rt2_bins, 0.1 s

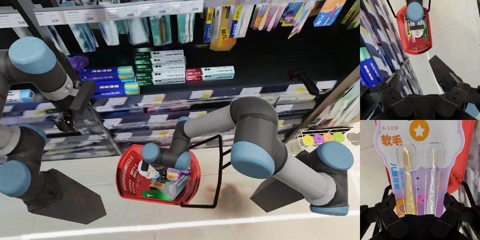R 83 46 -228, -2 -19 -98, 97 -22 3, 81. L 124 280 324, 0 -1 -100, -94 34 0, 85. Camera -253 -8 1024, 44 -2 -90, -7 -100 -1

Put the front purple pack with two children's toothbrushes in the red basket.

0 128 128 129 128 128 128 132 128 128 128 128 128 128 0
